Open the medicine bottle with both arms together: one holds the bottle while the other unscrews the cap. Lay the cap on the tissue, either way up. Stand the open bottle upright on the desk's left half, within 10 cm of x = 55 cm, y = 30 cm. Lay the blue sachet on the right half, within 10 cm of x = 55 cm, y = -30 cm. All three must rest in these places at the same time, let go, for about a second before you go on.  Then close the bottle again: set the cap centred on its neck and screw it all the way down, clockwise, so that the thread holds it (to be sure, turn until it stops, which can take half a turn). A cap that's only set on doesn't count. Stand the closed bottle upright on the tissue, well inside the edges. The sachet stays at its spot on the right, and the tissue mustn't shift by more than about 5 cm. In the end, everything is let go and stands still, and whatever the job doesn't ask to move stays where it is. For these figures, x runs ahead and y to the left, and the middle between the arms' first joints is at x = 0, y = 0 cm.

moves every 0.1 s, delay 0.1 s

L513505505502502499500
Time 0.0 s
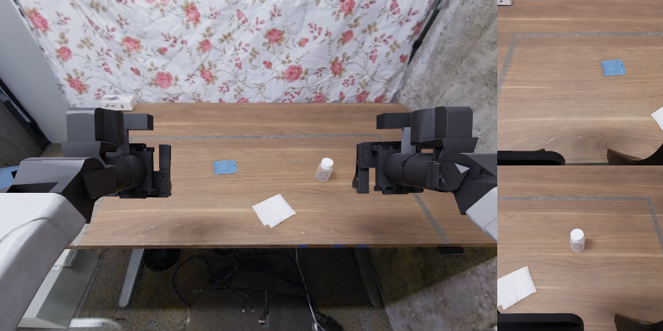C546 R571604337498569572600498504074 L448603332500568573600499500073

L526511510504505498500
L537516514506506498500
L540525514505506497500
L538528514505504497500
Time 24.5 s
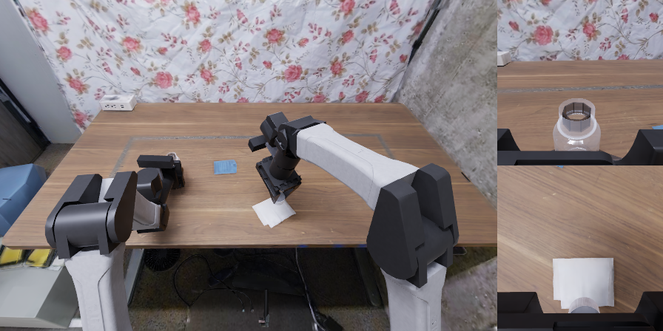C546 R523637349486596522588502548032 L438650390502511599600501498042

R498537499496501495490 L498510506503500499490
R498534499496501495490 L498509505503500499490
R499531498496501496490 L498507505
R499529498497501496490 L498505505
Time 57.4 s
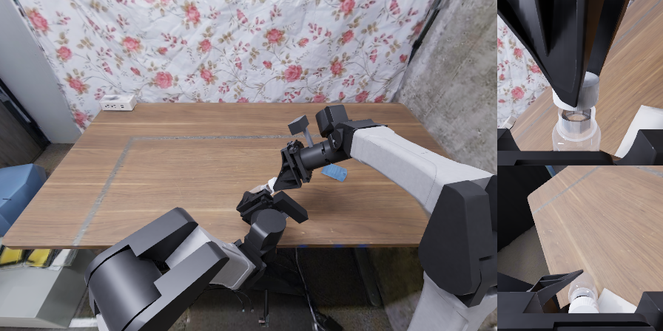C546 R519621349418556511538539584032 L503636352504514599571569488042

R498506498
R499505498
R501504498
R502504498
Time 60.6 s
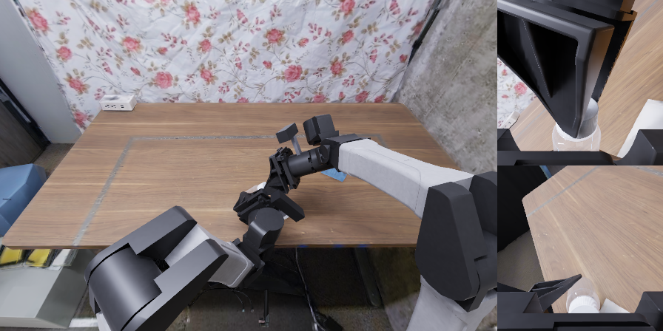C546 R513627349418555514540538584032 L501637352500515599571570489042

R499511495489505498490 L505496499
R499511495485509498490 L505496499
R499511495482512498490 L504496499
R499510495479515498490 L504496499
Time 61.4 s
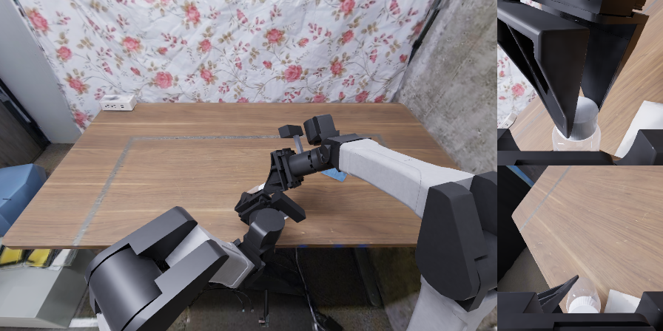C546 R513627349421559519555555563032 L502638352502515599571569488042

R502505497475522498490 L500496500
R502505497474522498490 L500496500
R502505497474522498490 L499496500
R502506497474523497490 L499497500
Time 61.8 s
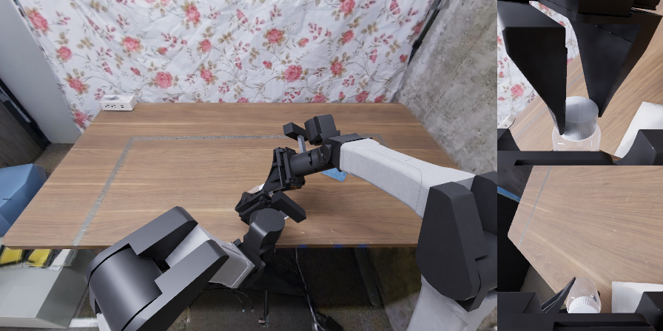C546 R514627349425562522565565539032 L502637352503515599571569487042

R501506497474523497490 L498497500
R501506497473523497490 L498497500
R501506497473523497490 L498497500
R501507497473522497490 L497497500
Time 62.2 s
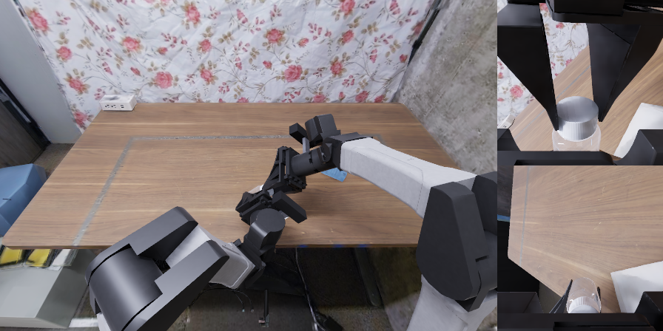C546 R514627348430567524570570511032 L503637352504515599572569487042

R500507498474522498490 L496498501
R500508498476520498490 L496499501
R500510498477518498490 L496500501
R500510498479516497490 L496500500
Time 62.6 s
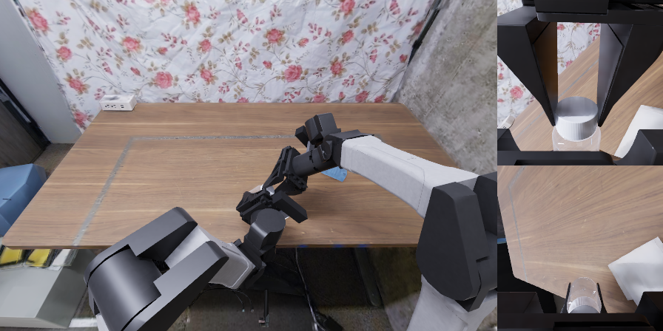C546 R514626348434571524570570485032 L503637352504514599572568487042

R500510498479515497490 L496501500
R500511498479515497490 L495501500
R499513498479515498490 L495503500
R499514498479515498490 L495504500
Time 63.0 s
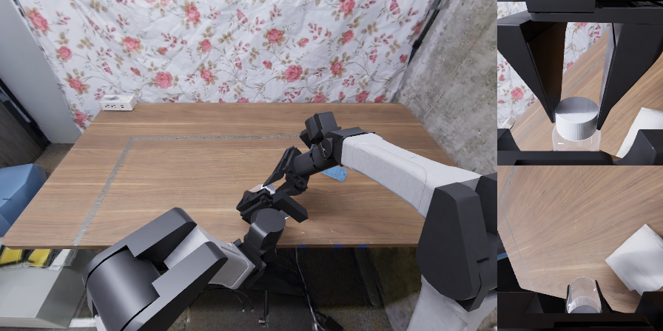C546 R514625348437574524567567468032 L503636352505513599572568488042

R499515498479515498490 L495505500
R499515498478516498490 L495505500
R500500500500500500490 L495505500
R500500500500500500490 L495505500
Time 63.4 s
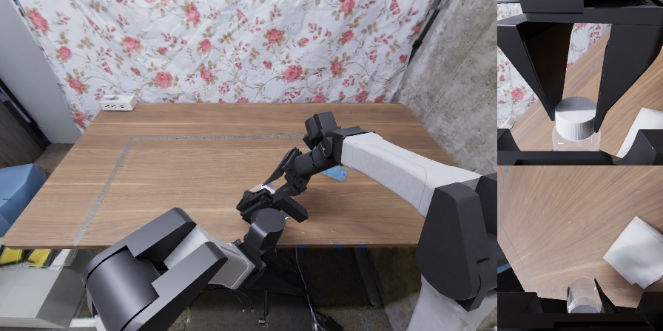C546 R514625348439576523564564457032 L504635352505513599572568488042

L496504500
L496504500
R500501500500499500517 L496504500
R500501500500499500517 L497504500
R500501500500499500517 L497504500
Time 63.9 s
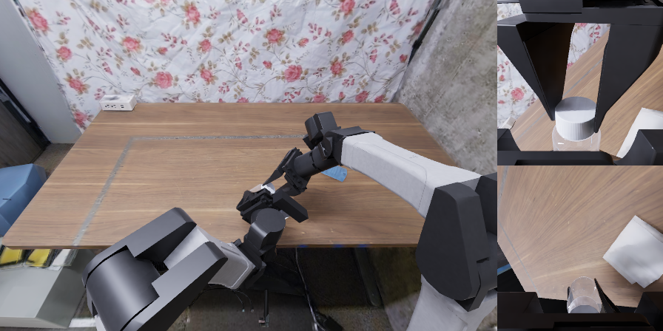C546 R514624348439576523563564456040 L504635352505513599572568488042

L497504500
L497504500
L497504500
L498504500
R510491501 L498504499
R519482501 L499504499
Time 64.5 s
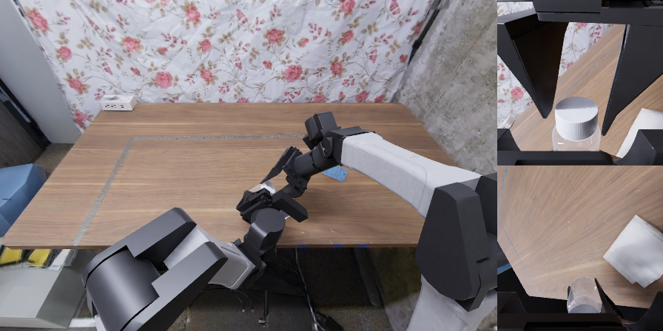C546 R514624348439576523563564457049 L503636352504513599573567488042

R529474500501499498500 L499504499
R537469499502500496500 L499503500
R543473495505498490500 L499504500
R544477489507495485500 L499504500
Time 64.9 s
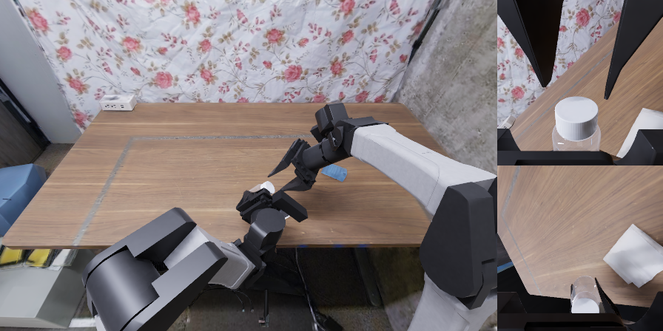C546 R520619350439575525565565460049 L503635352504513599573567488042

R542484487510493481500 L506505500499502494490
R543492487511493478500 L512507501498504486490
R544497489512494476500 L517509502498506479490
R545499490512495475500 L521510503498508474490
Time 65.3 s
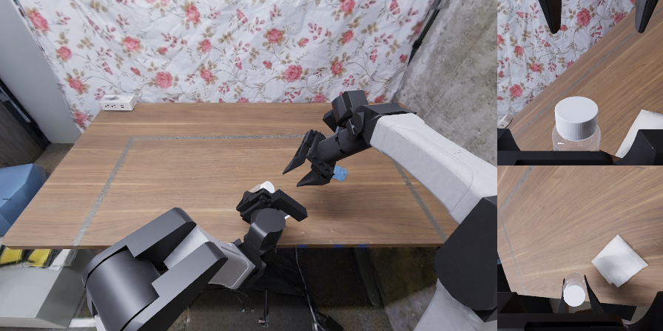C546 R530613348447579530576560474049 L504636352505513599576563488042

R546501491512495475500 L524510504498509472490
R546503490512495475500 L524510505498510470490
R547507489511495475500 L525510504498510469490
R547508490511495474500 L526508504499510468490
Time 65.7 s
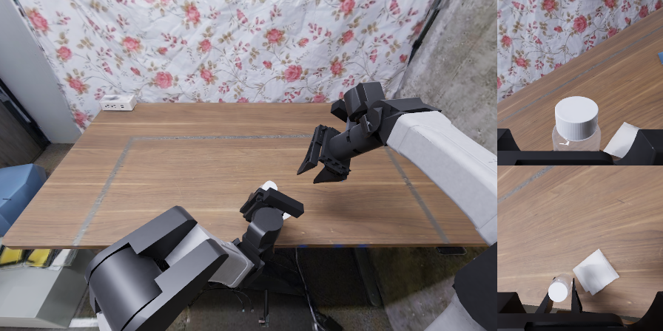C546 R539610347460583540587547490049 L509639353513514598588544482042

R547506493512495475500 L527509503499510468490
R547503496514495475500 L527510502499510468490
R546501499516495475500 L523516502500509472490
R546499501517495475500 L520519502501508476490
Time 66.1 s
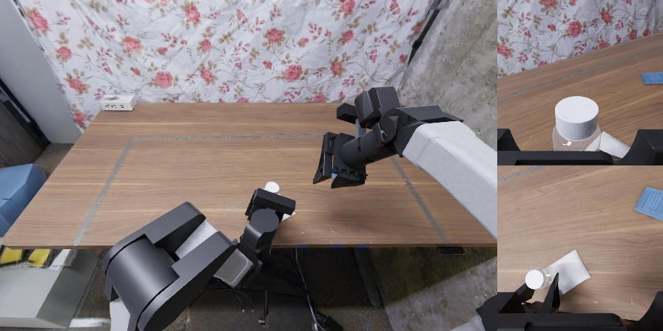C546 R549611343473584546596529502049 L515643354522512597595519476042

R545499503517495476500 L515522501501506482490
R545498504517496476500 L511521501502505487490
R536499505512498482500 L509507502504504490490
R525499506508500487500 L507497503504503492490
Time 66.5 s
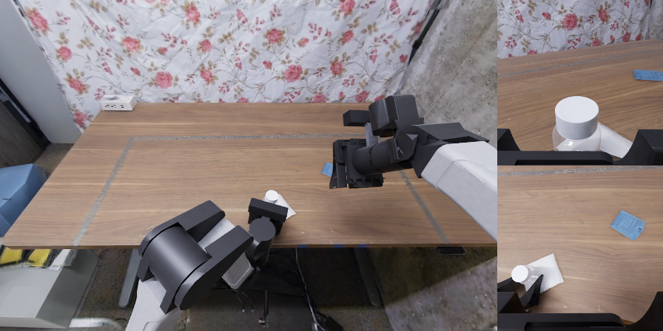C546 R558611341485580557599509513049 L517653353526511596596506473042

R517499507505502492500 L506497502502503495490
R514501504503503494500 L506497501502503496490
R512503502501503496500 L505498502502503496490
R511503500501503496500 L505497502502503496490
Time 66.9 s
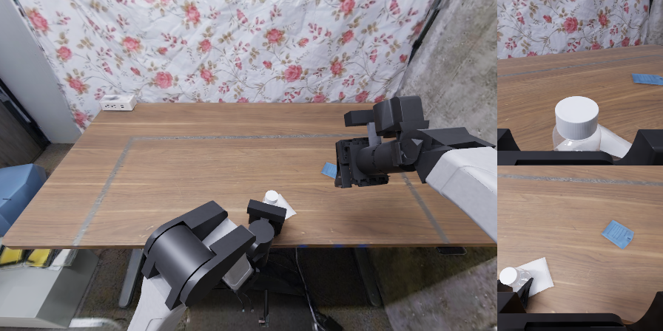C546 R561610343488578561599502516049 L518653354526509596596504473042

R510502500500503497500 L505498502502503496490
R507501500500503498500 L503497501501502497490
R504499500 L503498501501501498533
L502497501501500499533
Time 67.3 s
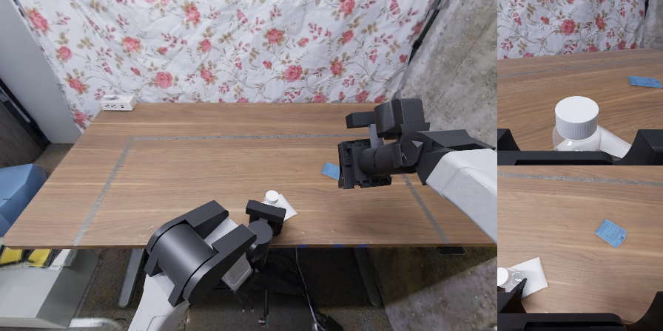C546 R564611343492578562599499513049 L519653354529507595596502471042

L501498501501500500532
L500500501500500500512
hold
hold
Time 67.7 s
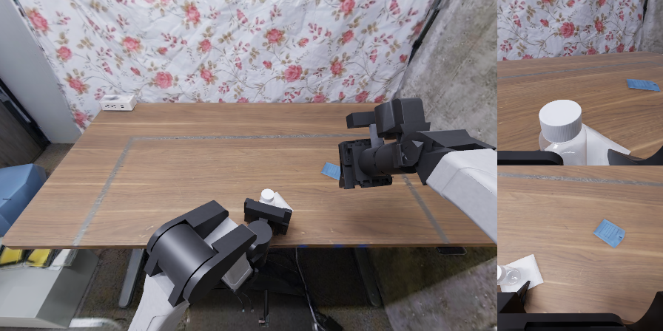C546 R564611343493578562599499513049 L519652354529506595596501470075

hold
hold
L499492500
L499482500
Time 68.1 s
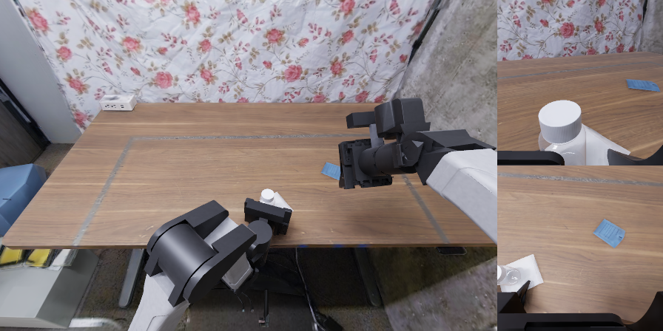C546 R564611343493578562599499513049 L519652354529505595596501470074

L497475492
L495467484
L492467476499500500500
L489478472497499502500
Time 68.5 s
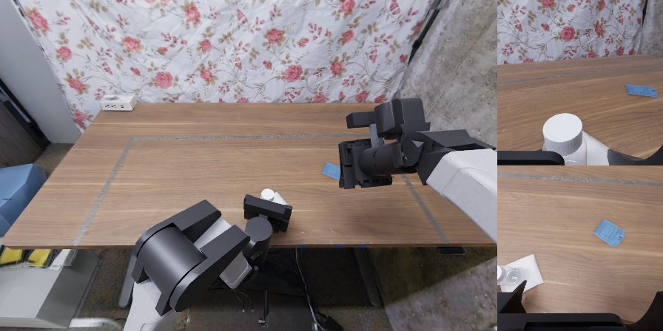C546 R564611343493578562599499513049 L518645353530504595596500470074

L491490471495499503500
L492499479495499504500
L490502481495498504500
L489501483496497503500
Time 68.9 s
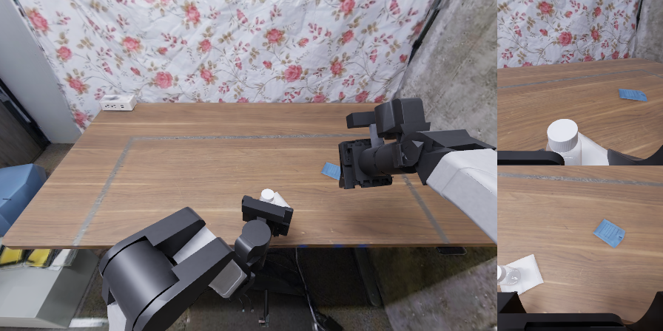C546 R564611343493578562599499513049 L518640347531505595595500469074

L489499481496498503500
L491496482497498502500
L491495484497498502500
L491496484497498502500
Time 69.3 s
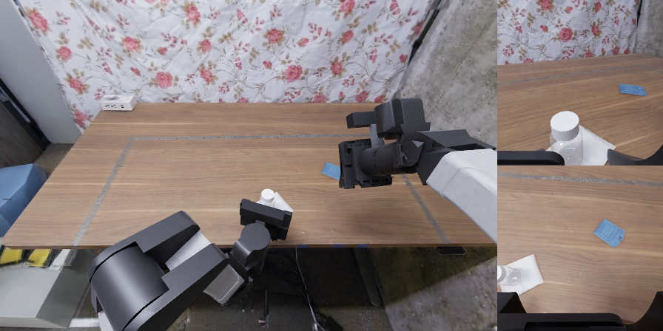C546 R564611343493578562599499513049 L517641344531508595595500469074

L490498483497498502500
L491499485497498502500
L492500488497498502500
L492499491498498502500
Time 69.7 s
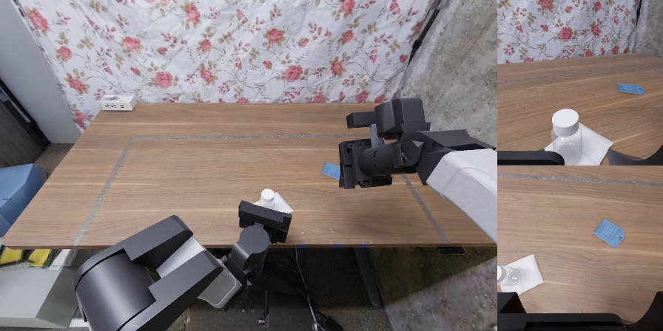C546 R564611343493578562599499513049 L516640342531509595595500469074

L492499491498498502500
L493499491499498502500
L493499491499498502500
L495499494
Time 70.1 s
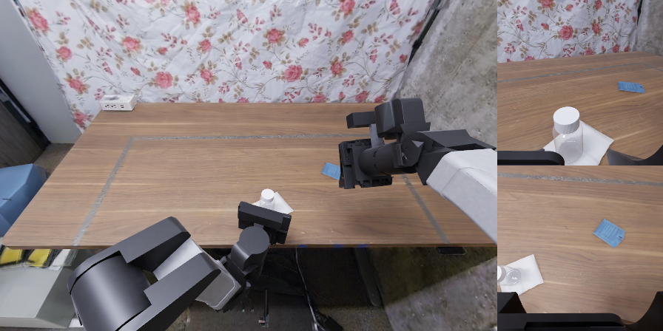C546 R564611343493578562599499513049 L515640341530510595595501469074

L496500497
L497501499
L498502499
hold
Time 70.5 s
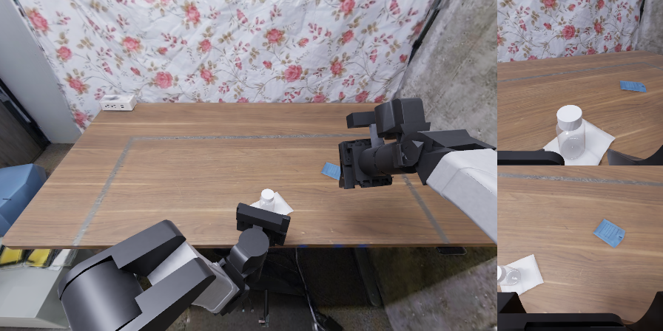C546 R564611343493578562599499513049 L514640340529511595596501471074

hold
hold
hold
hold
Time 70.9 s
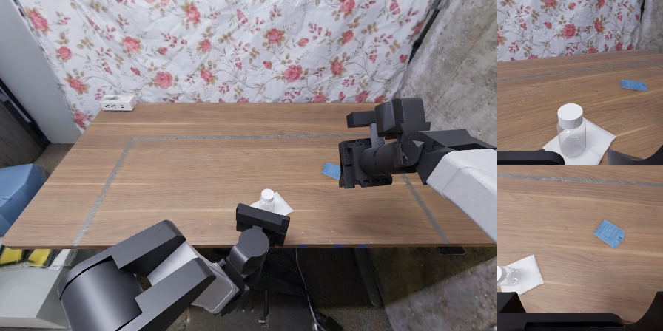C546 R564610343493578562599499513049 L514640340529511595596501471074

hold
hold
hold
hold
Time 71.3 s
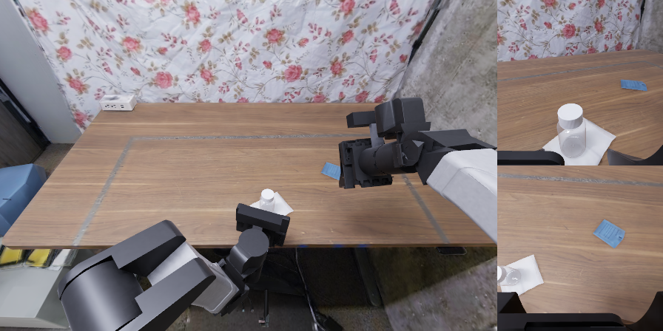C546 R564610343493578562599499513049 L514640340529511595596501471074

hold
hold
hold
hold
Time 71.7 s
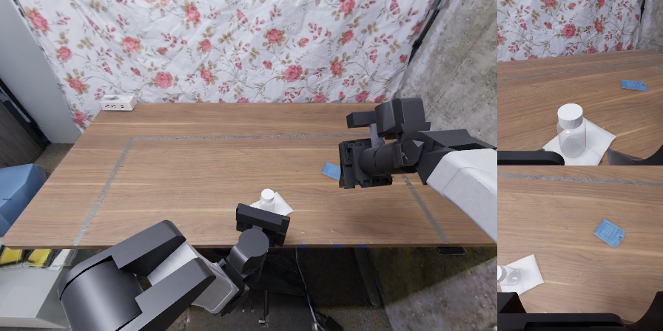C546 R564610343493578562599499513049 L514640340529511595596501471074

done
